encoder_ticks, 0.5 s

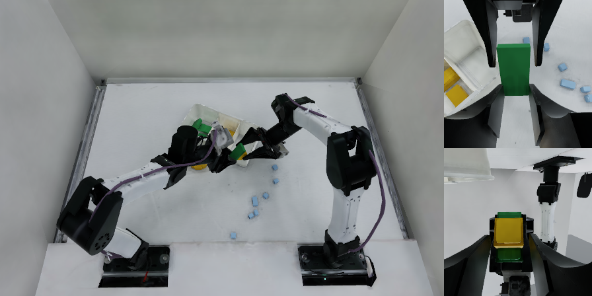R joints 19 116 88 -65 -54 87, 302 -34 158, -28 76 -58, -94 -35 -1, 47. L joints -34 83 42 18 33 13, 287 7 155, 33 -89 -32, -94 -35 1, 31. Camera -173 42 969, 52 -1 -86, -1 -100 0
2263,3362,3054,1310,1431,3033,47,1659,2998,2530,2256,2426,2192,31

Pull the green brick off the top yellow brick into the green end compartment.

2260,3369,3046,1313,1432,3035,47,1659,2995,2531,2255,2425,2190,0
